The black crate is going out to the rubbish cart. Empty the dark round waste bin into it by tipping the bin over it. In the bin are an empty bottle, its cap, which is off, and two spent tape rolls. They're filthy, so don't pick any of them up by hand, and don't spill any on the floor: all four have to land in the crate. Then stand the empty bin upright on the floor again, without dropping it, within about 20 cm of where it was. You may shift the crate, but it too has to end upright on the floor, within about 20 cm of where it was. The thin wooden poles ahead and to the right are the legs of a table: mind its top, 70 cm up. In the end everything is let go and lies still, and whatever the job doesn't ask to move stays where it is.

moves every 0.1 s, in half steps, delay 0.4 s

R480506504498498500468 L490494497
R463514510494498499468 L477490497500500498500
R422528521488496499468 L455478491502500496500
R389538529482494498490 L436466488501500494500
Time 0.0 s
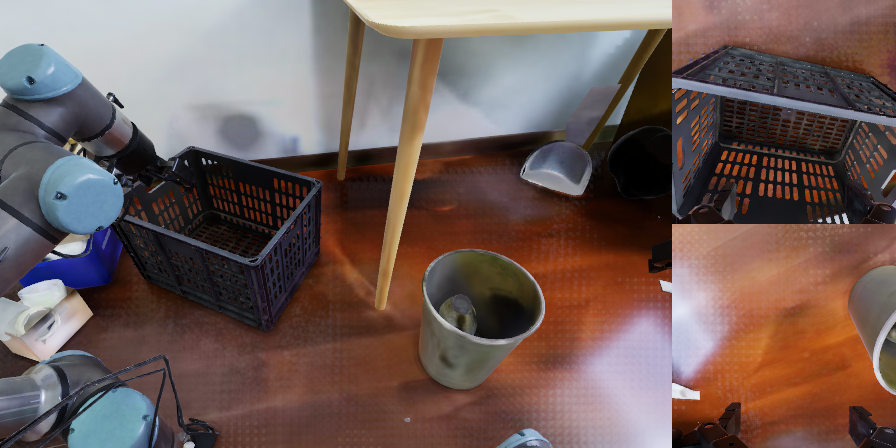C543 R637608337511589545403500526088 L418607391510588546402500521088

R352552540478492499480 L417456484501500492500
R326560545474490499493 L403448479501500490500
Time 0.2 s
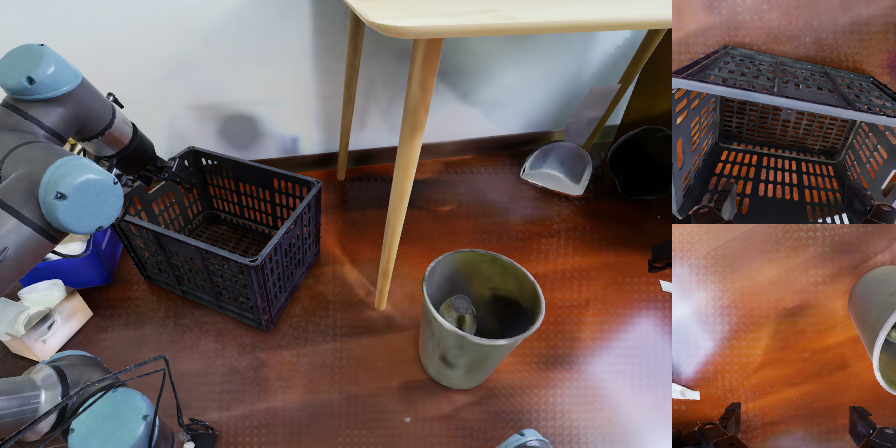C543 R636608337511589544403500525088 L417607391510588546402500521088

R308566549471490497500 L395446478501500488500
R299570552469490498500 L391444479501500488500
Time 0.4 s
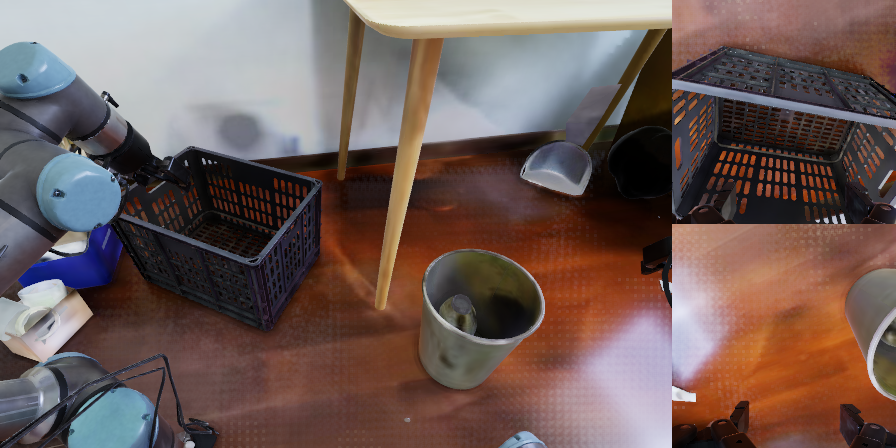C543 R632610338511590542403500525069 L415606390510588546402501521088

R295570553467490496500 L388442477503500488500
R291568553469490496500 L388442477503500488500
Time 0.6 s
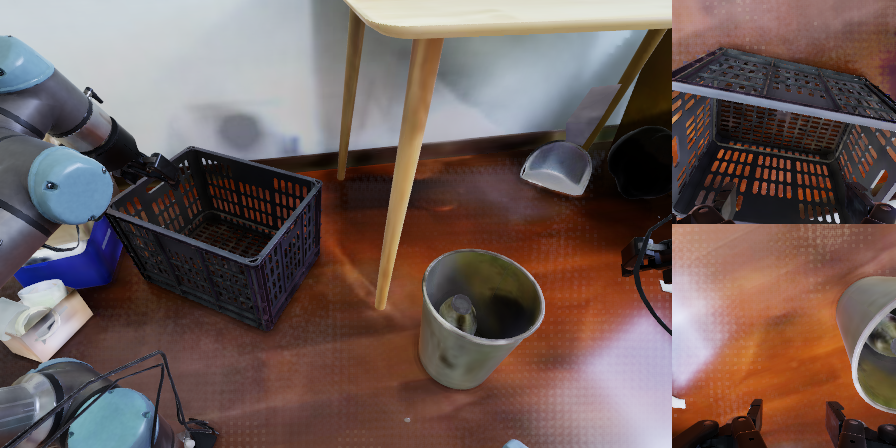C543 R624612341511592538403501523056 L410603389512588546402502521088

R291570553469488496500 L386442477503500490500
R289570552467488496500 L386442477503500490500
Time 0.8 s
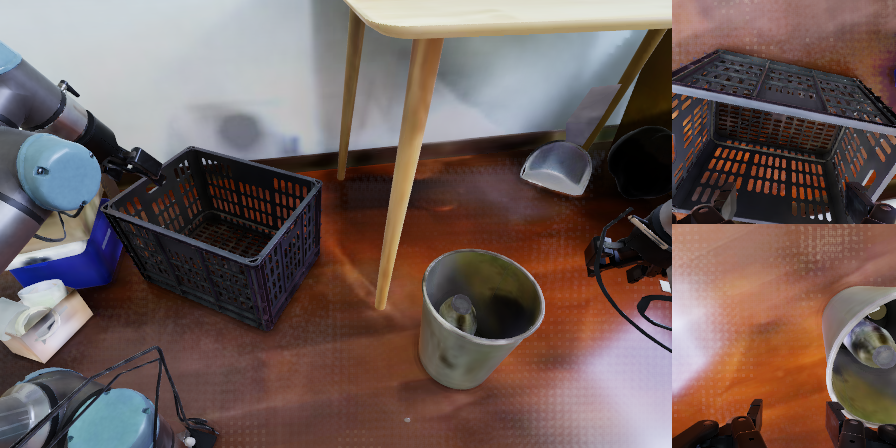C543 R613617344510594533402503521056 L404600388514588546402504521088

R289572552468488498500 L386442477503500490500
R289570552468488498500 L386442477503500488500
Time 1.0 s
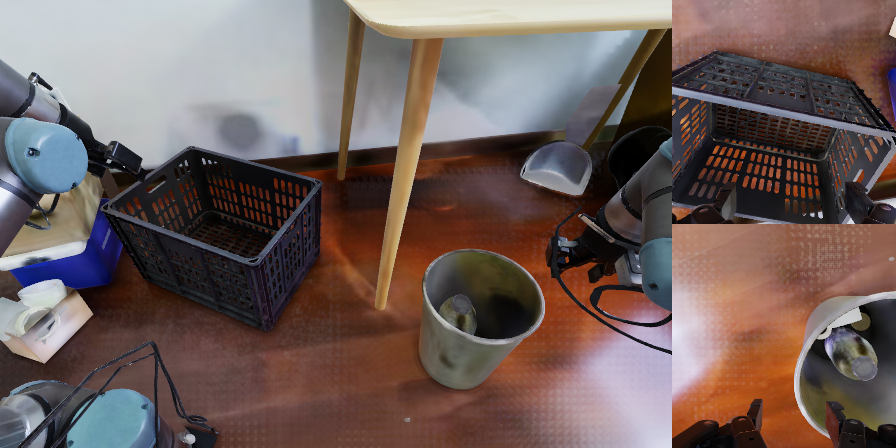C543 R601621347509596527402504519056 L397597387516587546402507521088

R304566548469490498500 L393444479503500488500
R320562544473490497500 L399448480501500490500
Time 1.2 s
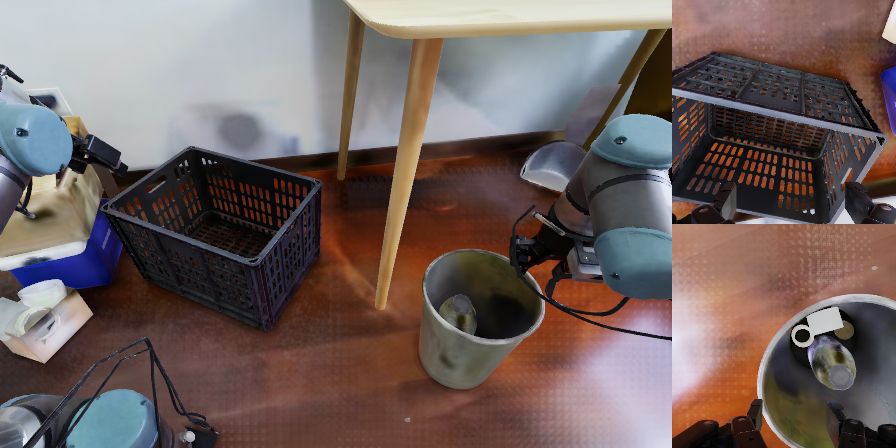C543 R588625351510597520402506516056 L391593385518587546403509521088

R357548533479492496500 L420458485501500492500
R390538525484494498500 L436466488501500494500
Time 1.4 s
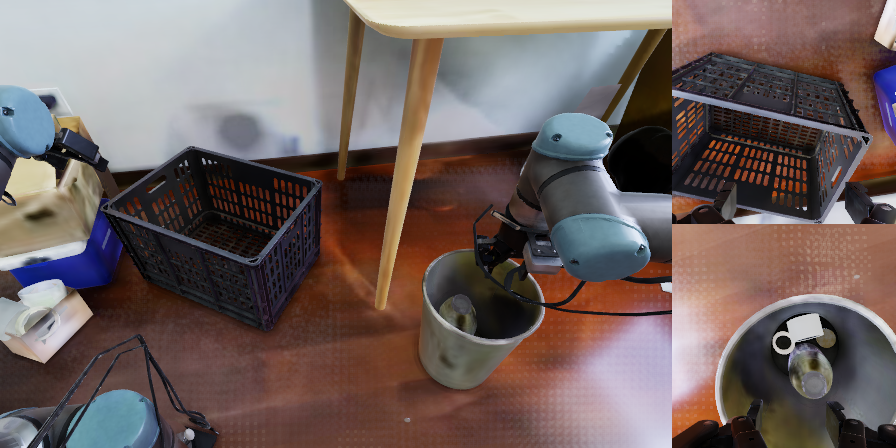C543 R576629354509599514401508513056 L384590384520586547403511521088

R429524517490496499500 L459478493
R457514509494498499500 L475486495
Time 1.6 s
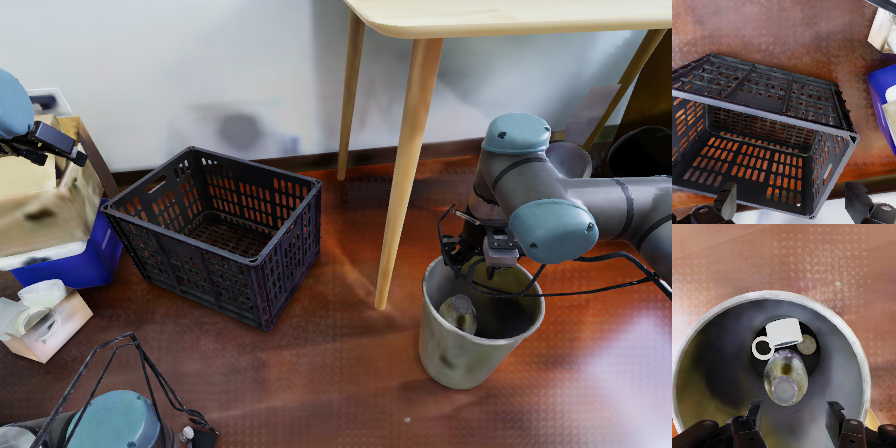C543 R564633357510599508401509510056 L377587383522586547403513521088

R476508505 L488492497
R488504503 L494496499
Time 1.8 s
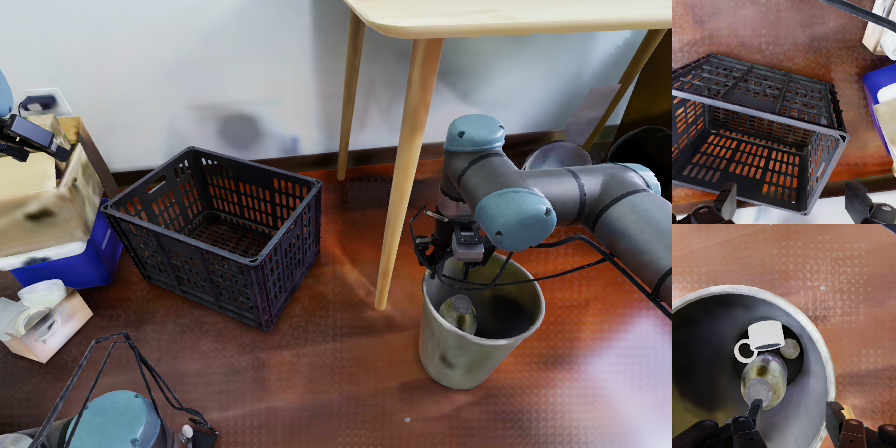C543 R554637359510599503401510508056 L372584382524585547403515521088

R494502503 L496498500
hold
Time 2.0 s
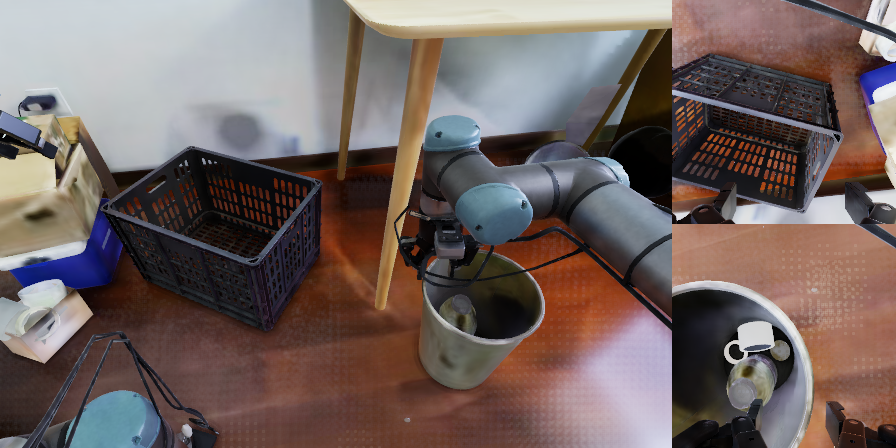C543 R549638360510599500401510507056 L369583381525585547404516521088

hold
hold
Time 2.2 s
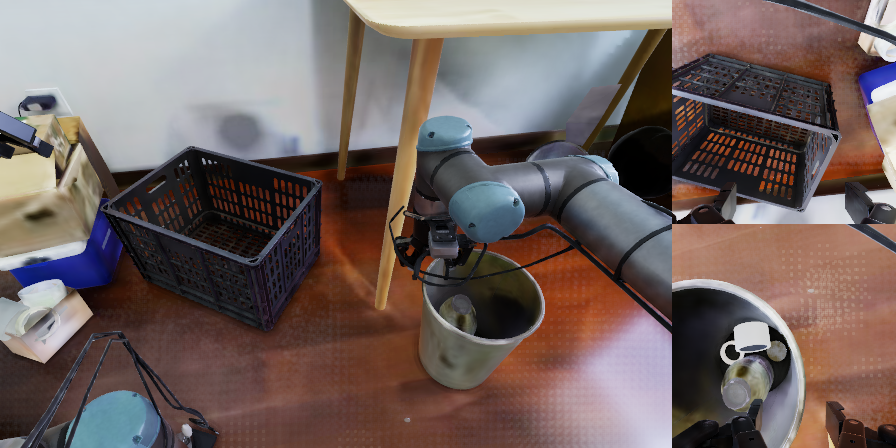C543 R548639361511599500401511507056 L368582381525585547404516521088

hold
hold
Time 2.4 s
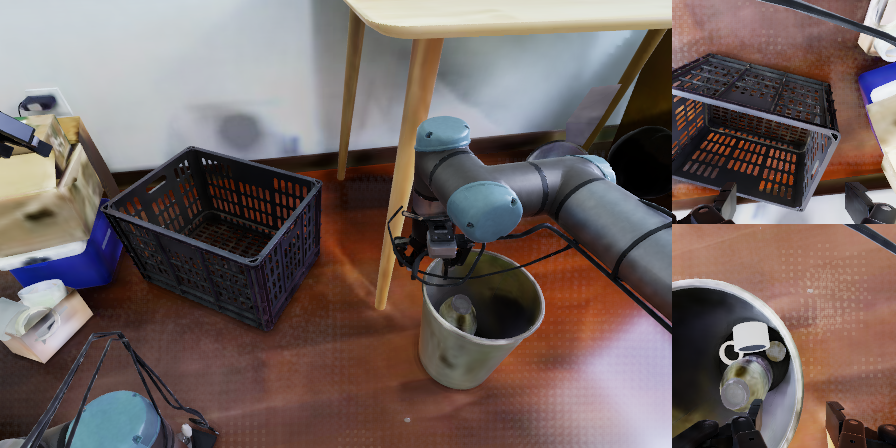C543 R547639361511599499401511507056 L368582381525585547404517521088

hold
R500510498
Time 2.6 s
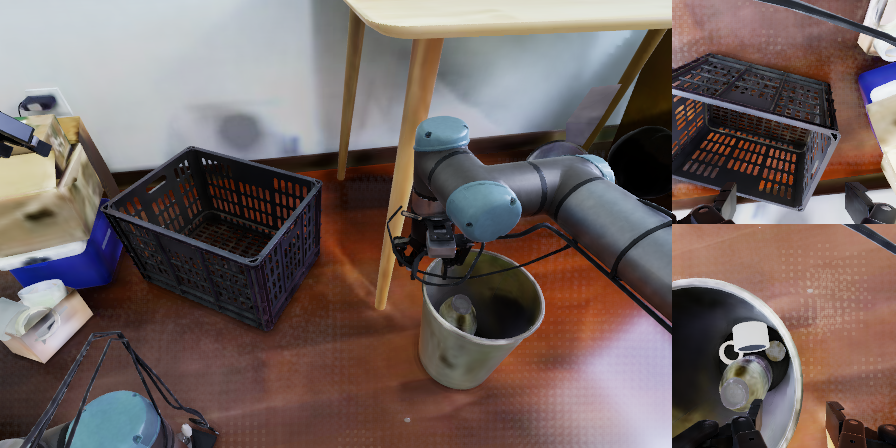C543 R547639361511599499401511506056 L368582381525584547404517521088

R502520498
R502542498
R502562498
R504578498
R504590498
R503592496
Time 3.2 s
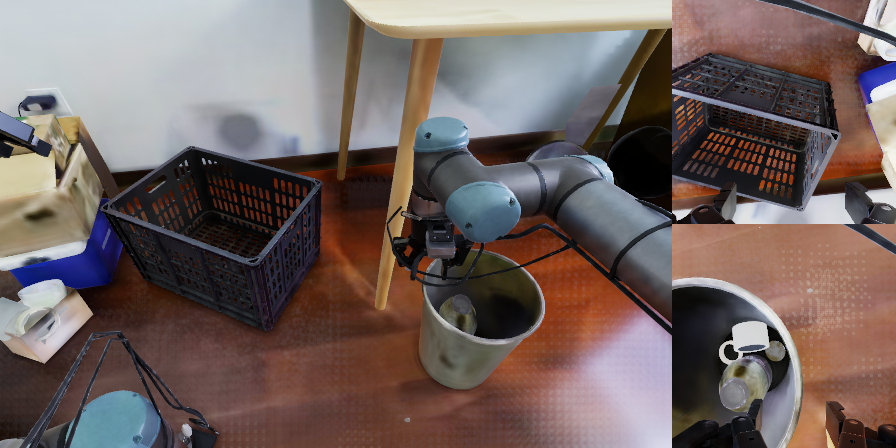C543 R547640361511599499401511506056 L368582381525584547404517521088

R506592497
R506578497
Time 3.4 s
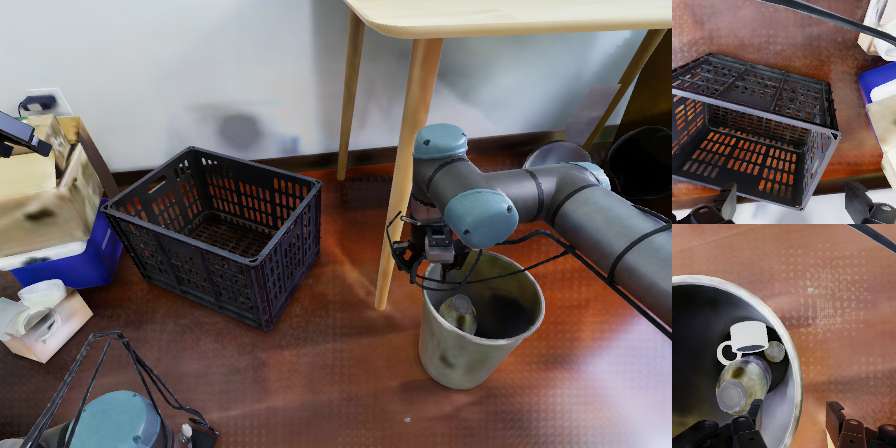C543 R547643361511599499401511506056 L368582381525584547404517521088

R504562498
R504540498500500500460
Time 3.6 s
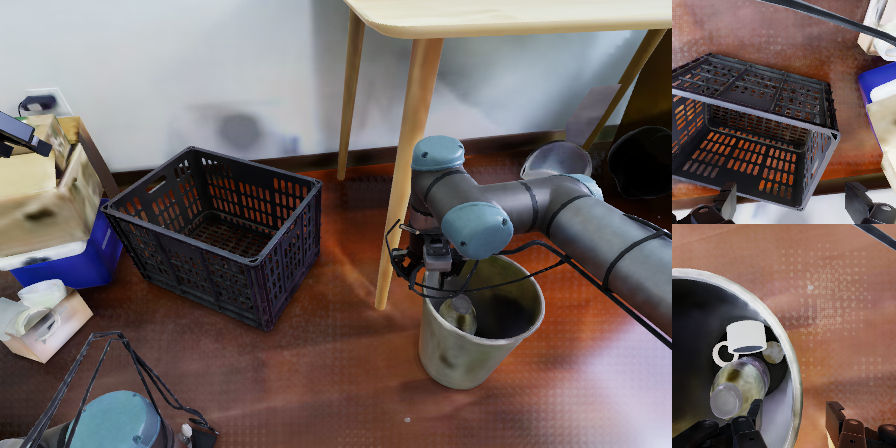C543 R547648361511599500401511506056 L368582381525584547404517521088

R502522500500500500460
R502510500500500500460
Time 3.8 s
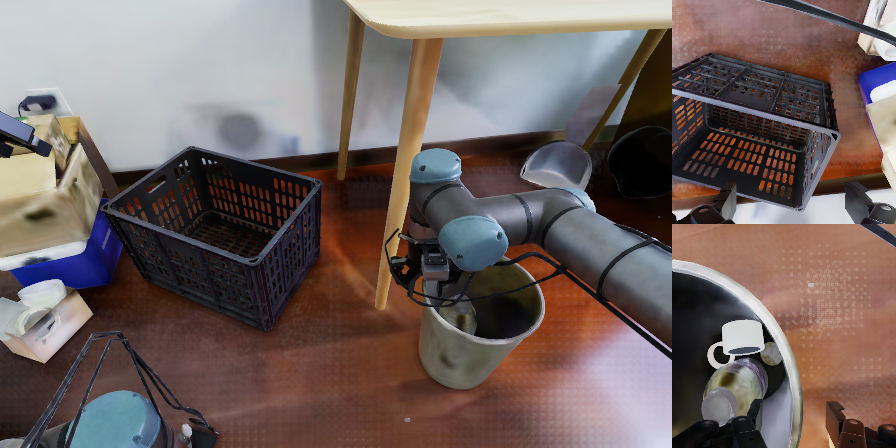C543 R547654360511599500401511506056 L368582381525584547404517521088

R502502500
R502498500500500500460
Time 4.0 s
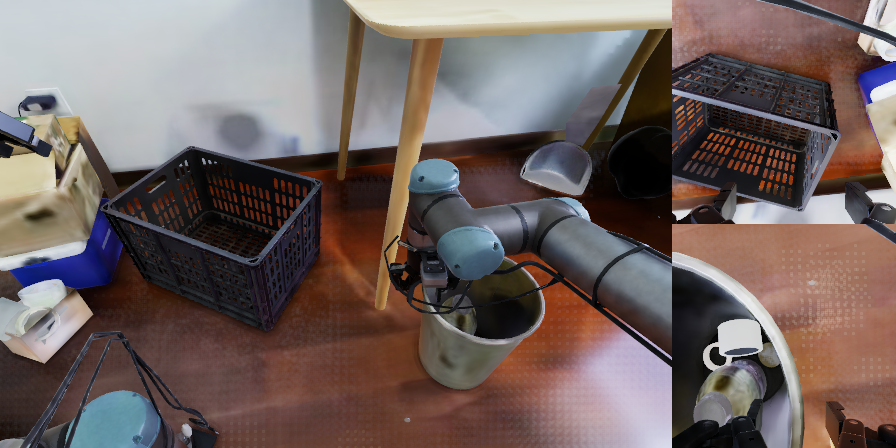C543 R548658360511599500401511506056 L368582381525584547404517521088

R500496500500500500471
R500496500500500500485
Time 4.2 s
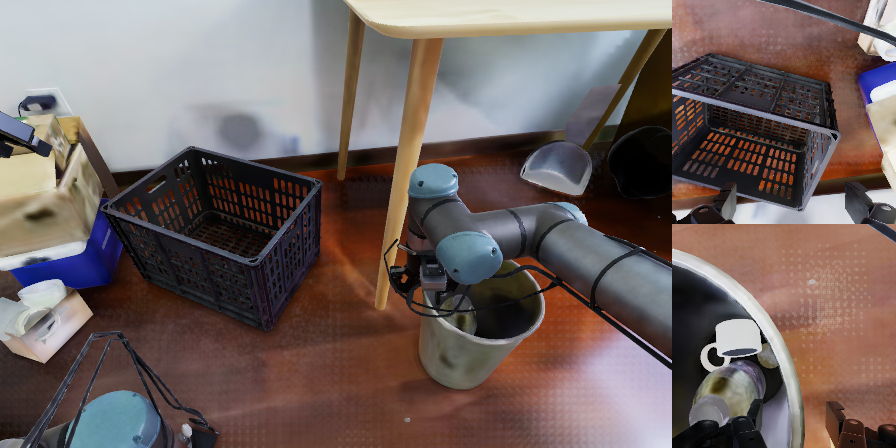C543 R548659360511599500401511506050 L368582381525584547404517521088

R500496500500500500485
R500496500500500500495
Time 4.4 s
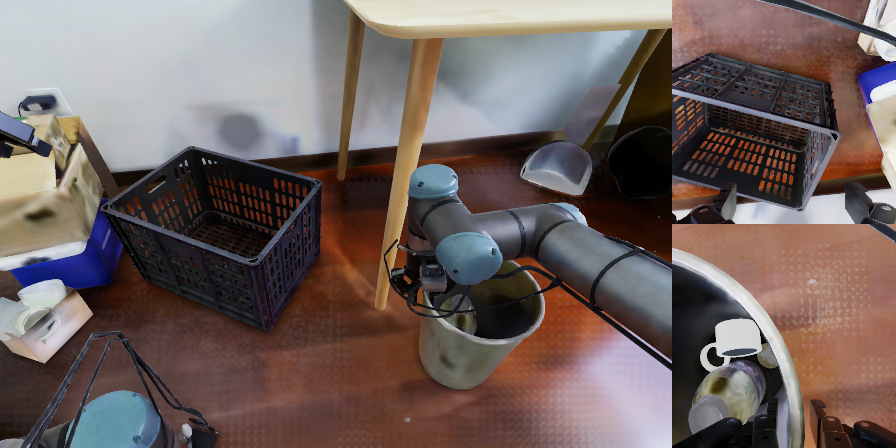C543 R548659360511599500401511506023 L368582381525584547404517521088

R500496502500500500495
R500496502500500500495
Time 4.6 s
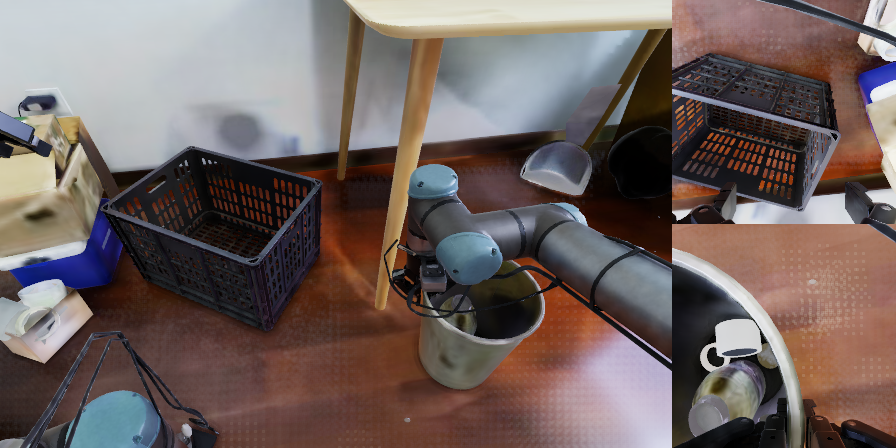C543 R548659360511599499401511506011 L368582381525584547404517521088

R500498502
R502498500
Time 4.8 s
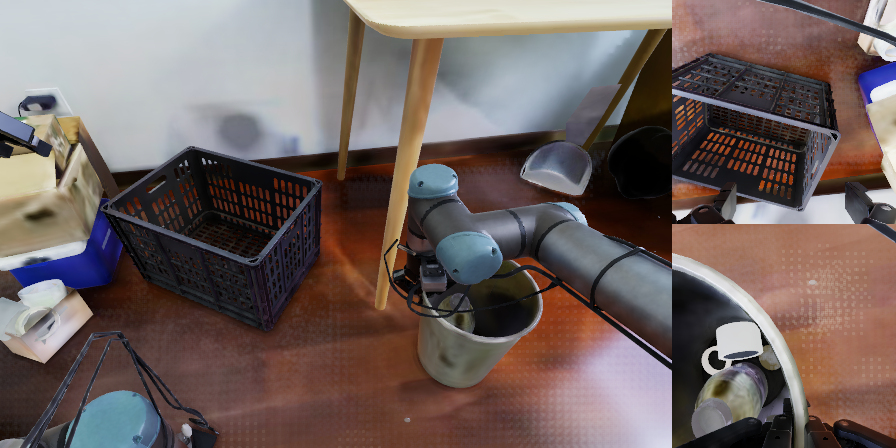C543 R548659360511599499401511506006 L368582381525584547404517521088

hold
hold
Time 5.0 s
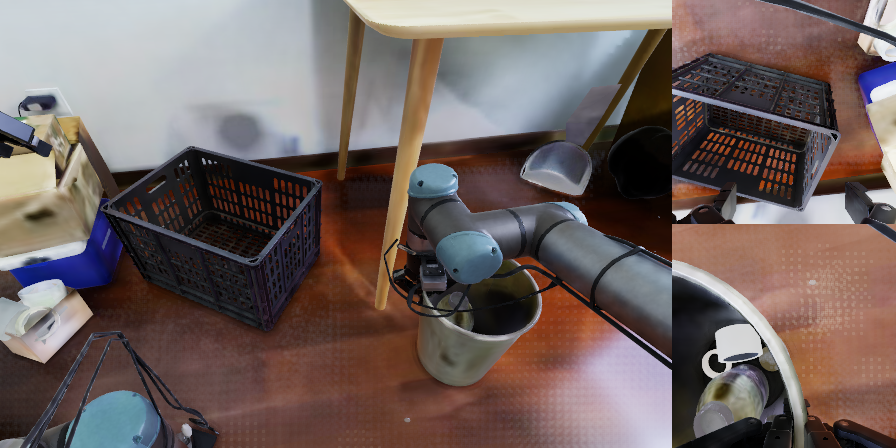C543 R548659360511599499401511506006 L368582381525584547404517521088

hold
R500492498
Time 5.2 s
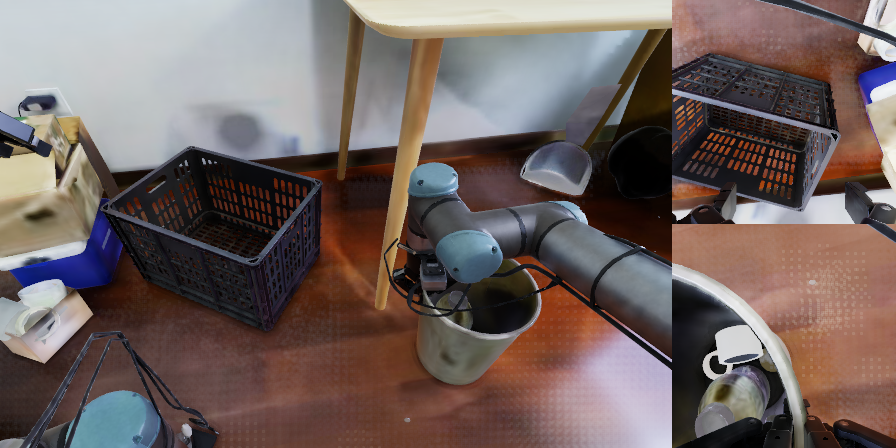C543 R548659360511599499401511506006 L368582381525584547404517521088

R500482498
R493458495500502504495
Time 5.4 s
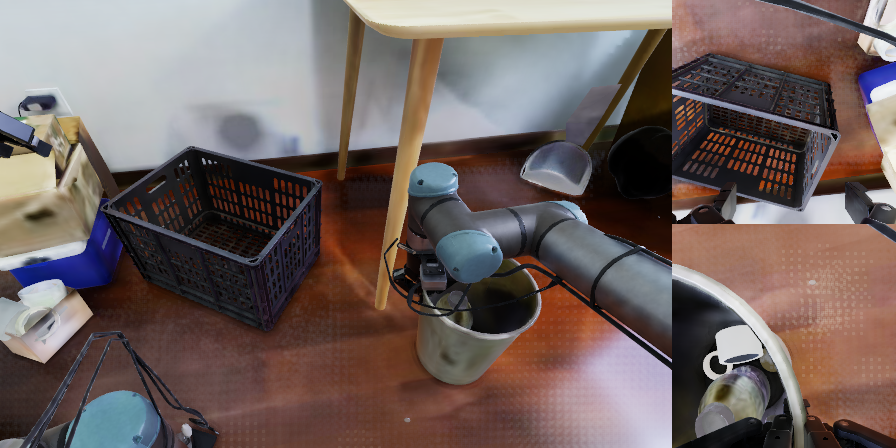C543 R548659360511599499401511506006 L368582381525584547404517521088

R487434492501504506495
R468404484502510516495
R451378476503516526495
R427352466507524539495
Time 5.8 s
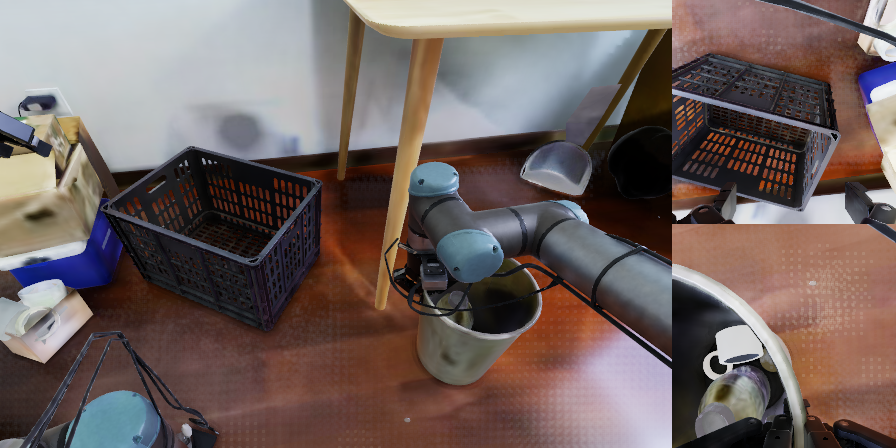C543 R548658360511599499401511506006 L368582381525584547404517521088

R411334460508530549495
R397320460511534555495
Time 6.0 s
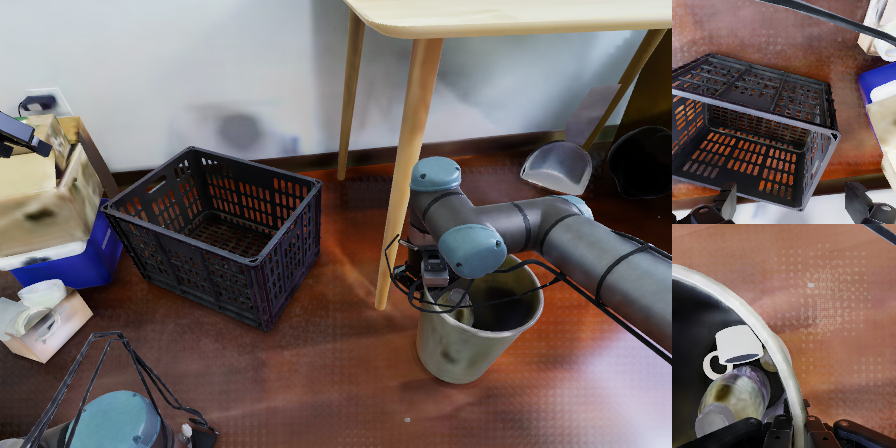C543 R547655360510600499401510507006 L368582381525584547404517521088

R389310461513536559495
R381304468515538561495
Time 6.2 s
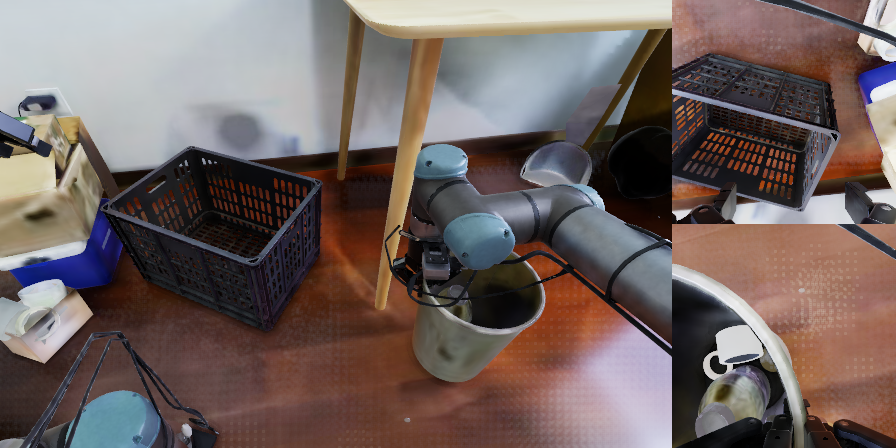C543 R545648358505600499401505510006 L368582381525584547404517521088

R378298472517538560495
R373296483519538560495
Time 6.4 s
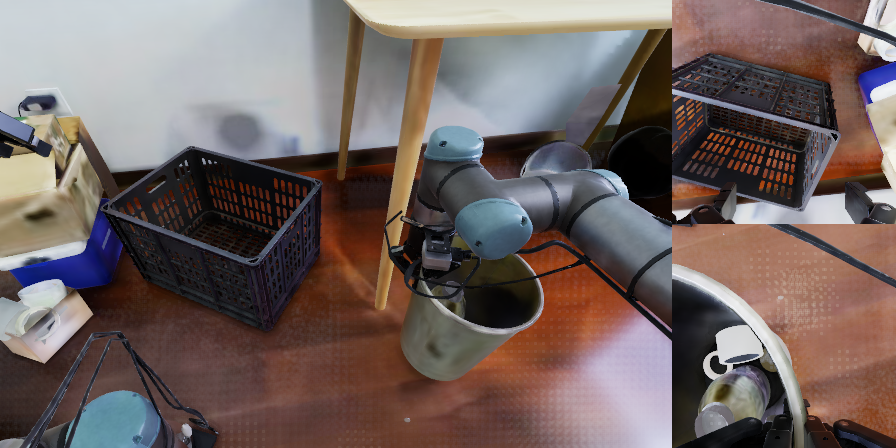C543 R540638356495600501401495516006 L368582381525584547404517521088

R370296491521536560495
R365296502525534557495
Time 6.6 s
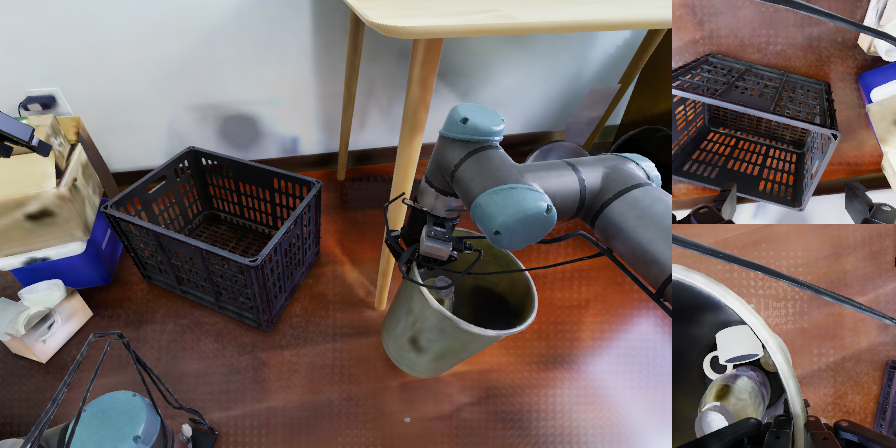C543 R533627354484599505404483523006 L368582381525584547404517521088

R362300510527534557495
R363314520527532553495
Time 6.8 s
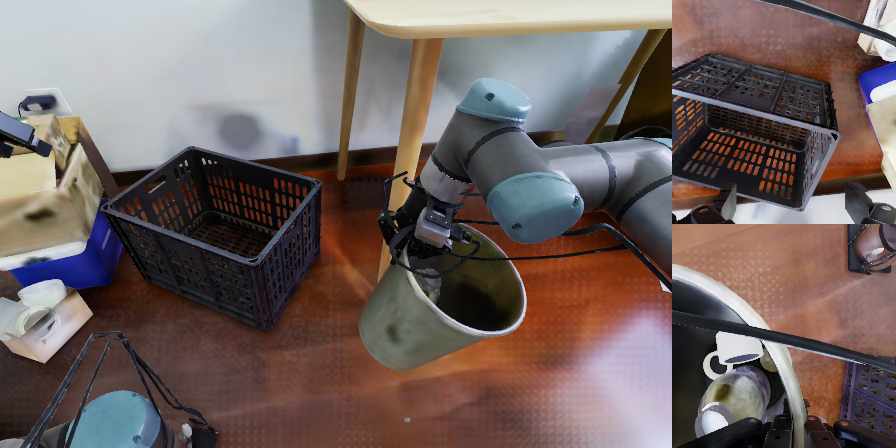C543 R526615352472596510409470530006 L368582381525584547404517521088

R368328526526530549496
R390364523523524540496
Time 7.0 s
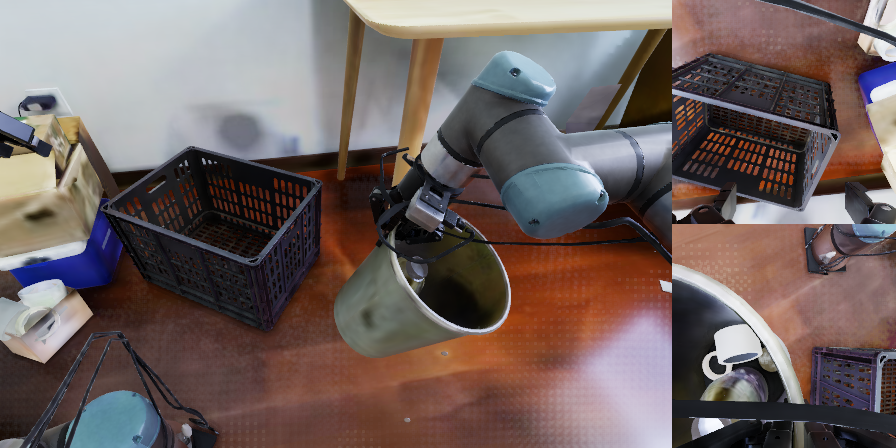C543 R518603352462591517416458535005 L368582381525584547404517521088

R412396523518518530496
R441432513513512521496
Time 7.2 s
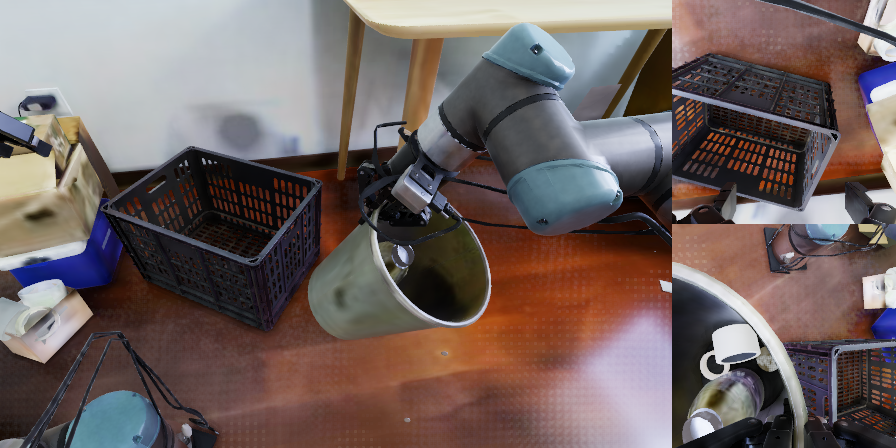C543 R510592353453585525425447539005 L368582381525584547404517521088

R463460508508506513496
R478478505503504508496
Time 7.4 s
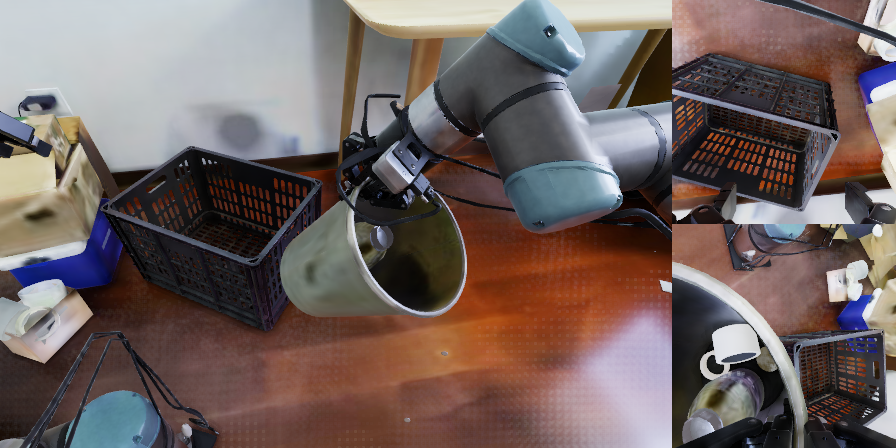C543 R503581354447578533433437540005 L368582381525584547404517521088

R488488501
R492494501
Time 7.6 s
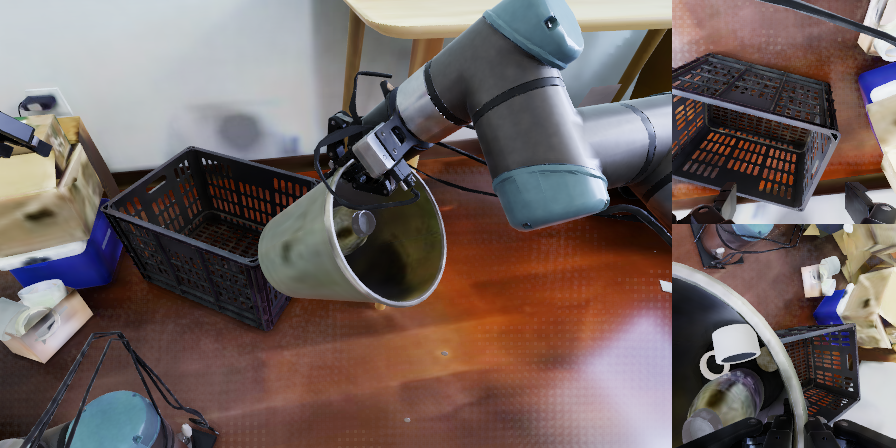C543 R497574356443573539439431540005 L368582381525584547404517521088

R494496501
R496498500
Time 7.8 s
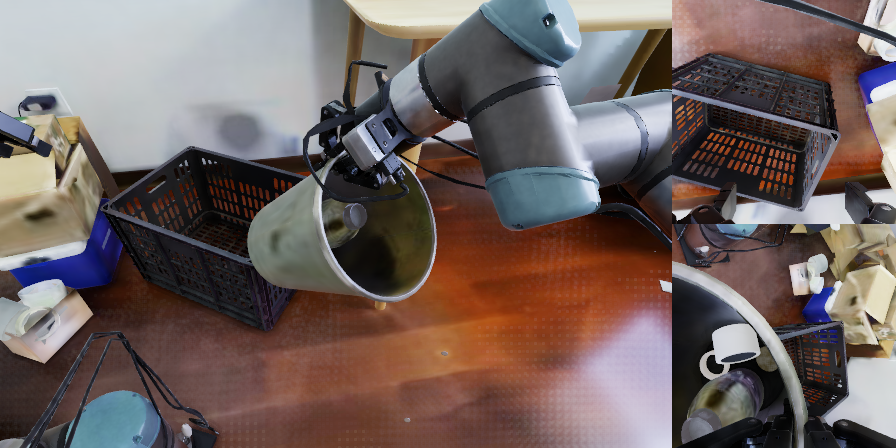C543 R495571356442570541442429540005 L368582381525584547404517521088

hold
hold
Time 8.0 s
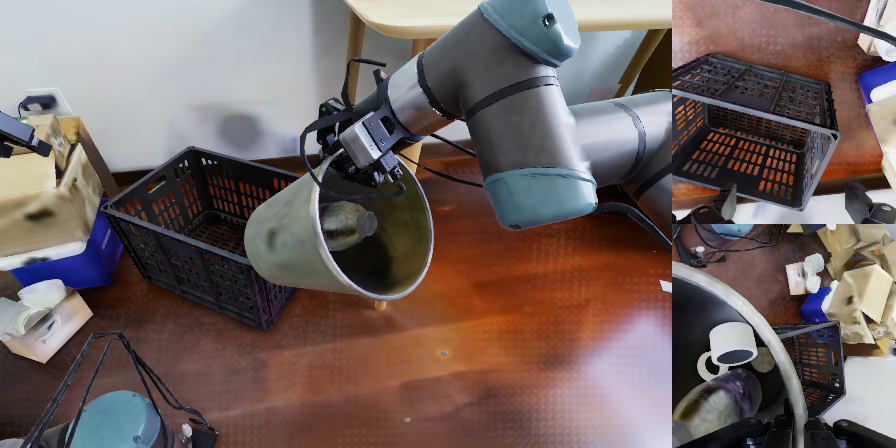C543 R494571357441570541443428540005 L368582381525584547404517521088

hold
hold
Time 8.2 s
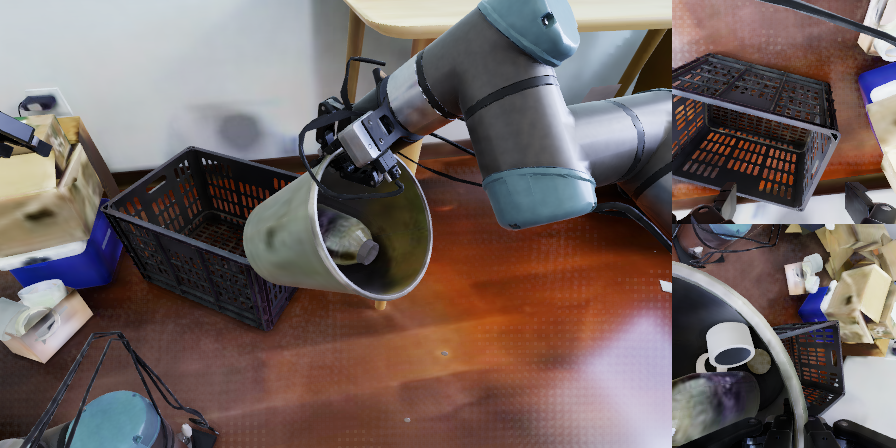C543 R494570357441569541444428540005 L368582381525584547404517521088

hold
hold
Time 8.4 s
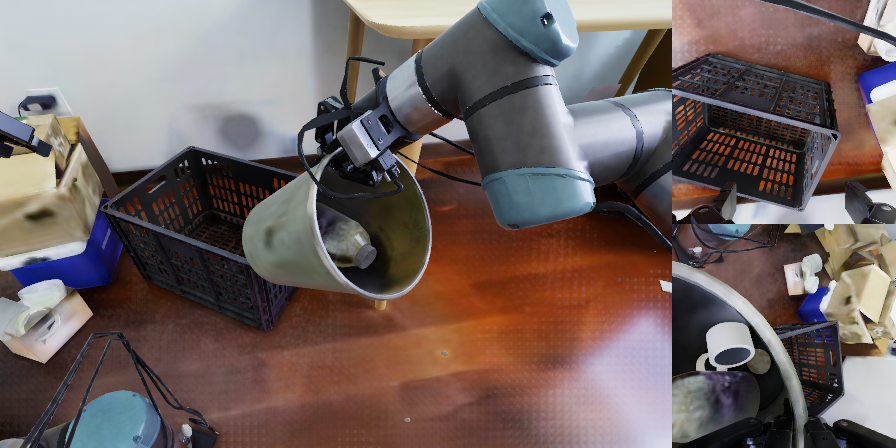C543 R493570357441569541444428540005 L368582381525584547404517521088

R491490505504500503496
R481482510507502509496
R457464525514508518496
R434452540521512528496
R405446564526516533496
R381444583529520537496
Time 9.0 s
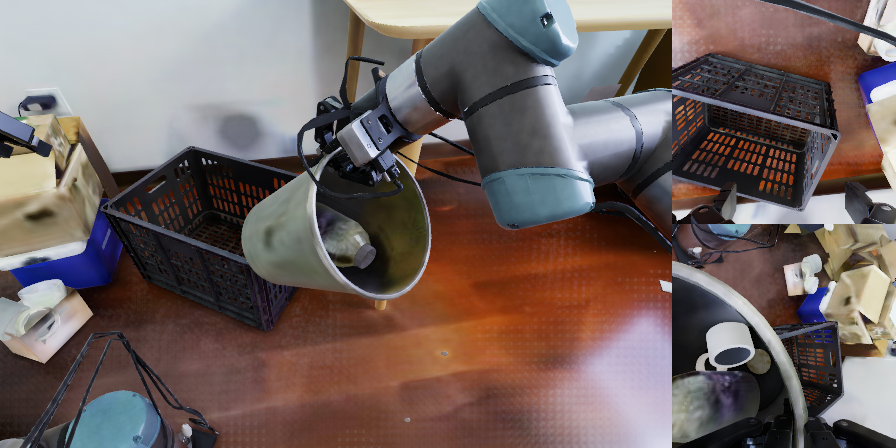C543 R493570357441569542444427540005 L368582381525584547404517521088

R362460607528522535496
R350474625526524531496
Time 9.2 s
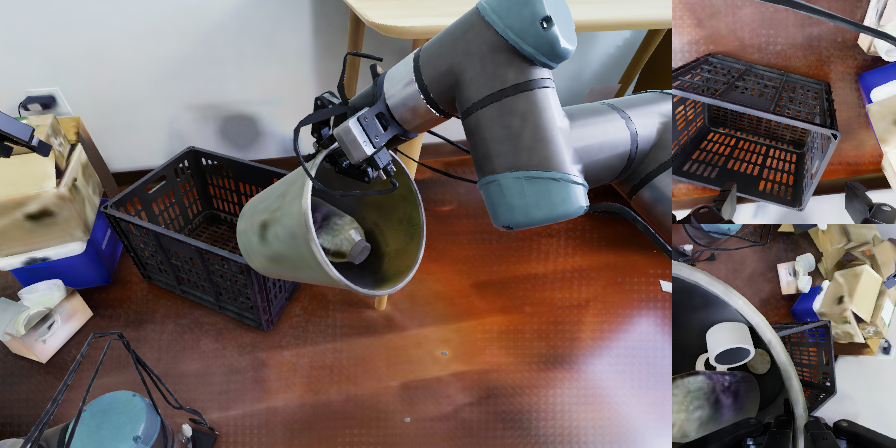C543 R491568358439566544447425538005 L368582381525584547404517521088

R346496641523522527496
R343516652519522522496
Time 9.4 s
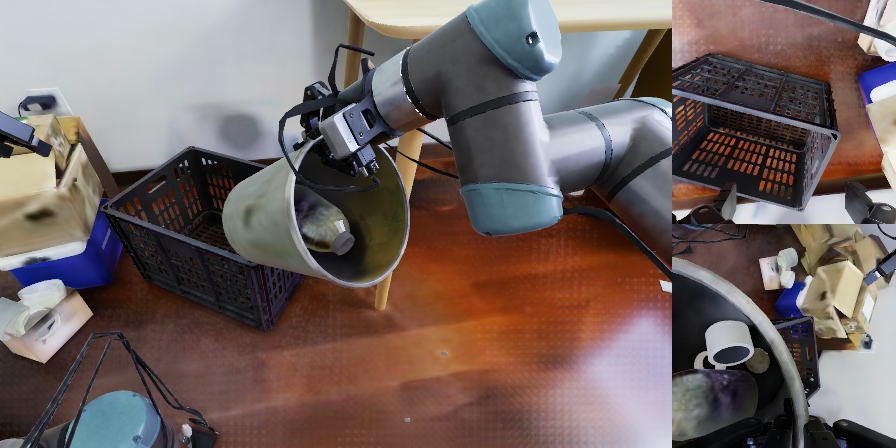C543 R486565361436559550453419536005 L368582381525584547404517521088

R348536659517520520496
R350550663516518516496
